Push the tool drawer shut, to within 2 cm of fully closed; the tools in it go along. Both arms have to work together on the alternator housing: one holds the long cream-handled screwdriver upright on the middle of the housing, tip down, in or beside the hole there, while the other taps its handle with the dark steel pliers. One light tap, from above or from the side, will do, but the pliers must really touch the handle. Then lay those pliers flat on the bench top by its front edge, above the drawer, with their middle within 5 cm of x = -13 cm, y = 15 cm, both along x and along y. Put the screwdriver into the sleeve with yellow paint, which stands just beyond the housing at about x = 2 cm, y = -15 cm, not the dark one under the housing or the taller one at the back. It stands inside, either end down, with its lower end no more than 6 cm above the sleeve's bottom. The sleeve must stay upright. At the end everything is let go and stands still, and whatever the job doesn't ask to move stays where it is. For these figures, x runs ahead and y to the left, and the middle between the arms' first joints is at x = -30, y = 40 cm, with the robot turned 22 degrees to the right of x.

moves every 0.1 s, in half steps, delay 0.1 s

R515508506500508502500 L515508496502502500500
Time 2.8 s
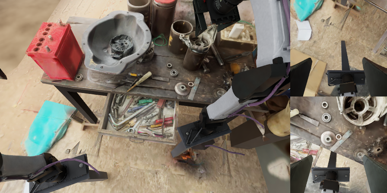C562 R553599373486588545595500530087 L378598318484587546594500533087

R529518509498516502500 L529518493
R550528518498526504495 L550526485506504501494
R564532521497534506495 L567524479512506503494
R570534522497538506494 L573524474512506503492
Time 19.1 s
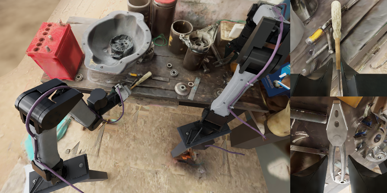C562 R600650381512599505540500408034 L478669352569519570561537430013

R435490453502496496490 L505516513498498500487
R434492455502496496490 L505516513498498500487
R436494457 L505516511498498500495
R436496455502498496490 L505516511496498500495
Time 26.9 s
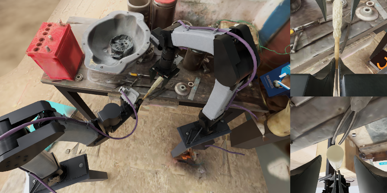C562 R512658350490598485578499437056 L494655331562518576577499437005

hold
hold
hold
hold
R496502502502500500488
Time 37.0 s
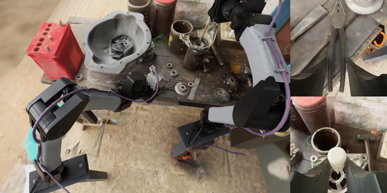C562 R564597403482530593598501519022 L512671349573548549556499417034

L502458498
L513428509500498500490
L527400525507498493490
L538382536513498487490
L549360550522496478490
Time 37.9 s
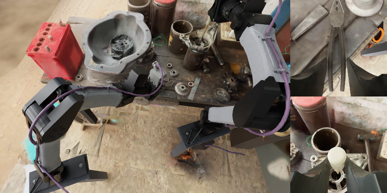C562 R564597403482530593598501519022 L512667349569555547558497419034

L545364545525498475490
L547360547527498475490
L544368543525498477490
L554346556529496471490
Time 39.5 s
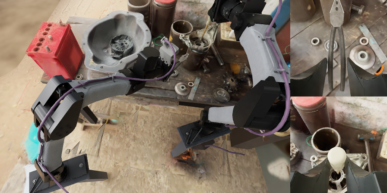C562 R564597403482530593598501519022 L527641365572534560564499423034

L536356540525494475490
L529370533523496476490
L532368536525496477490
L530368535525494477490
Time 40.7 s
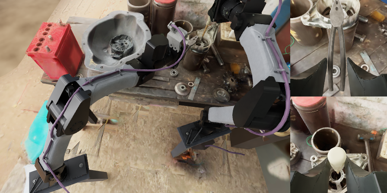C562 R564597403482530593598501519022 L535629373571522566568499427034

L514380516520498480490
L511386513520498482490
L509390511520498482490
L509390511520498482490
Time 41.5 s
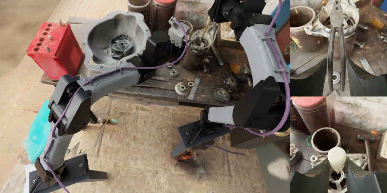C562 R564597403482530593598501519022 L537624375572518568569499427034

L500444502509500491490
L498466498505500494490
L496478498
L496480498
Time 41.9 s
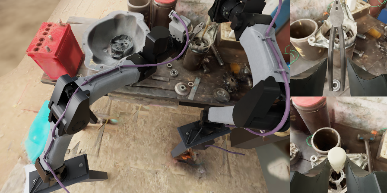C562 R564597403482530594598501519022 L538616376572511568569499427034

L496480498
L496480498
L496480498
L496480498
L496482498
L498488498
hold
L500504500
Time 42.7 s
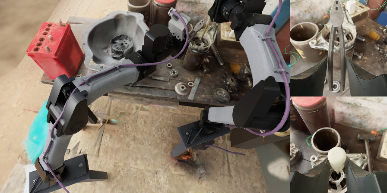C562 R564597403482530594598501519022 L538613376572509568569499427034

L500508502
L500508500
L500508500
L500508500
L500508502
L500508500
L500508500
L500508500
L511514507
L523522515
L541524531
L557536546
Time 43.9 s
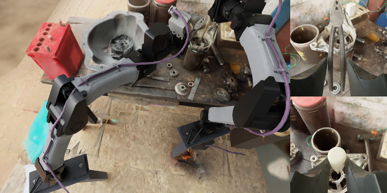C562 R564597403482530594598501519022 L538610377573507569569499427034

L548562537495500508490
L536574518493502507490
R492500499 L515568492493506507490
R492500499 L502560478493506507490
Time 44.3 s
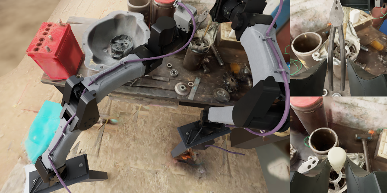C562 R565597403484530594599500517022 L542608382570505571571499430034

R492500499 L486560462493508507490
R494500499 L470544446493508507490
L477506455498506502490
L489480471
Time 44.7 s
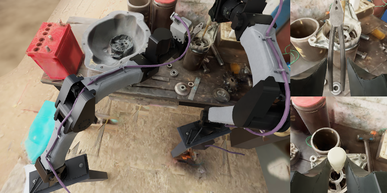C562 R564597403482530594598501519022 L539619378570511570571499429034

L500476482
L502498486
L503516488498504504490
L503520488498504504490
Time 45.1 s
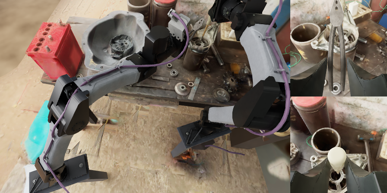C562 R564597403481530594598501519022 L538614377571507570571499429034

L505516490
L503506492
L502498496
hold
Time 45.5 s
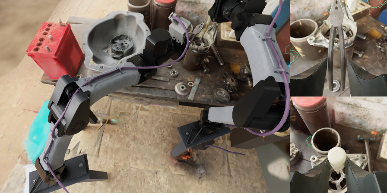C562 R564597403481530594598501519022 L538617375572510569569499428034

L498496500
L498496502
L498496502
L498494502
L498496502
L500496502
L500496502
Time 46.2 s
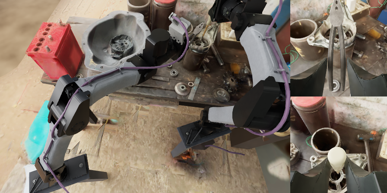C562 R564597403482530594598501519022 L538617375572509569569499428034

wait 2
R498476500 L491510493498502504490
R496452500 L482522484495504508490
R491426507 L473536475491506511490
R488422517 L469546472491508513490
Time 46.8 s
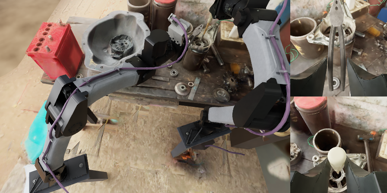C562 R563591401482530594598501519022 L537618373573511568568500427034

R489442523 L471548475491508511490
R483466544494504499490 L465558472488510515490
R475480564492506499490 L457566469488510517490
R469500581490506499490 L451568469486510517490
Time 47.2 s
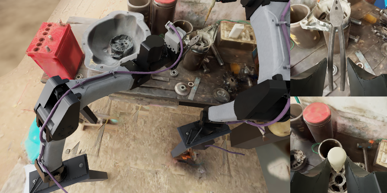C562 R560577404481528594598500520022 L533624367575519563564500423034

R472516588490508499490 L449570468486510517490
R474526588490510499490 L449570466486512519490
R473528586490510499490 L450574464486512519490
R473536584490510499490 L450574462486512519490
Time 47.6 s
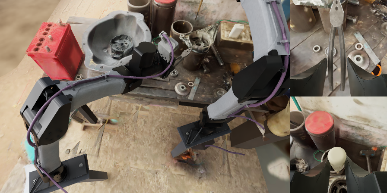C562 R553576417482530594598500519022 L525633361576530557560500420034

R473542584490510499490 L450576462486512519490
R478562576488510499490 L452578463486512519490
R482578571486510498490 L452580465486512519490
R490590557486510498490 L453584467486512517490
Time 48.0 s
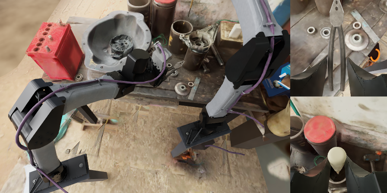C562 R548579428484533593599500517022 L519641355577539551556500417034

R495594548488508499490 L453586467486510517490
R500604534488508499490 L457592471489508513490
R501628526484506498490 L462592478491506511490
R501644524478506498490 L469596485493504507490
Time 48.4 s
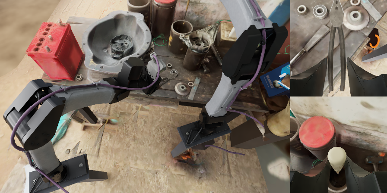C562 R546588435488535593599500513022 L512653349576547545551500414034

R500646522478504498490 L473604489493504507490
R500644522480504498490 L477612491491502507490
R500646518478504498490 L479626490485502510490
R500648516478504496490 L477620487482500514490
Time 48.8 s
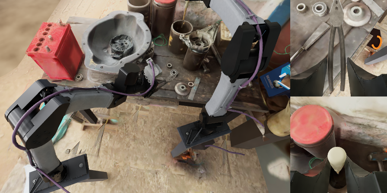C562 R546601438489538592599500511022 L510656349578543546550502413034

R500646516478504496490 L479598488482500514490
R500646514478504496490 L483576490487500511490
R503646510480504498490 L485566492489500509490
R504636504482504498490 L485566492487500509523
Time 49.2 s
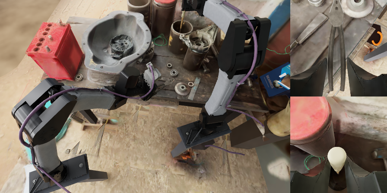C562 R545617441491543590600500510022 L509663348577545545549501413034

R504628498484502498490 L483570492487500511523
R505600494486502497490 L485564492487500511520
R505578490486502497490 L485560490489498511500
R505564492488502497490 L485526488491498507500
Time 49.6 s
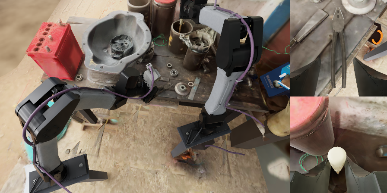C562 R545627442492545589600500509022 L509667348577547543549500413056

R503558494488502499490 L485492488495500506500
R503558492488500499528 L478458480
R503558492488500499528 L473426473
R503554494490500497524 L468406464505498494500
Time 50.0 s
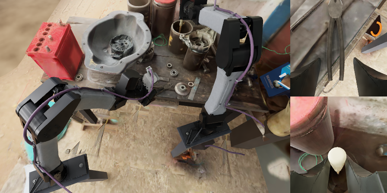C562 R545629442492546588600500509037 L505670345574554540549498413056

R503542494492500499500 L470400463507498493500
R503512486 L479428474507498495500
R502484478 L489458487
R504462466 L495480493
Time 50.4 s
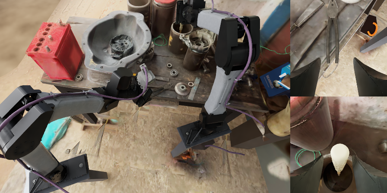C562 R545635441492549587600500509049 L501659340575551542549499413056

R505450456 L497486494
R505442456 L496482496
R501440472506500501500 L498482498
R501438476508500501500 L500484500
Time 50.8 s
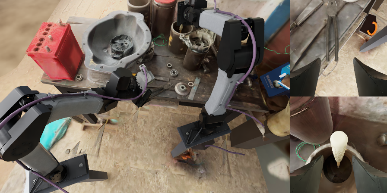C562 R546634437493553585600500509049 L501659339575552541549498413056

R501442476508500501500 L500492500
R501440476508500501500
R503442476508500501500
R502444478508500501500
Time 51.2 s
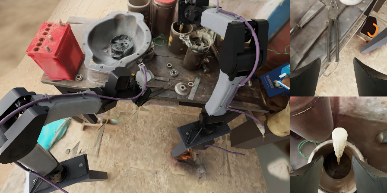C562 R546630434493553585600500509049 L500657340575550543550499413056

R502448478508500501500
R502450478508500501500
R502452478506500501500
R500456482506500501500
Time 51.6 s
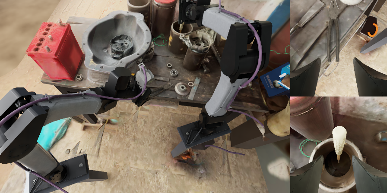C562 R546628432493552585600500509049 L500657340575550543550499413056

R500458486508500501500
R499458490508500501500
R501458490508500501500
R501458490508500501500
R501458490508500501500
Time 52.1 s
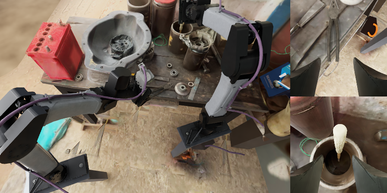C562 R546627431493553585600499509049 L500657340575550543550499413056

R501464492508500501500
R500478496
R500496498
R500504500
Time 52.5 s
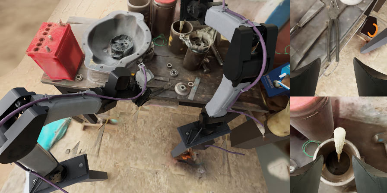C562 R546622430493549587600500509049 L500657340575550543550499413056

R500504500
R500504500
R500504500
R500504500
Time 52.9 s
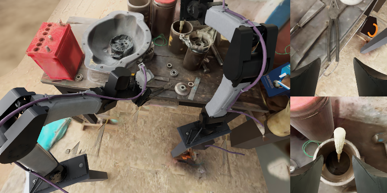C562 R546622430493549587600500509049 L500657340575550543550499413056

R500504500
R500504500
R500504500
hold
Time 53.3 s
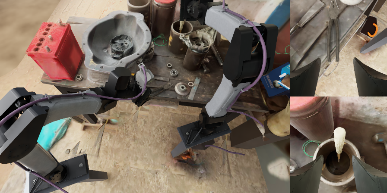C562 R546622430493549587600500509049 L500657340575550543550499413056

hold
hold
hold
hold
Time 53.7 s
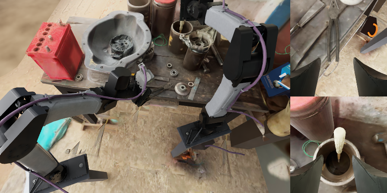C562 R546622430493549587600500509049 L500657340575550543550499413056

hold
R500504500
done
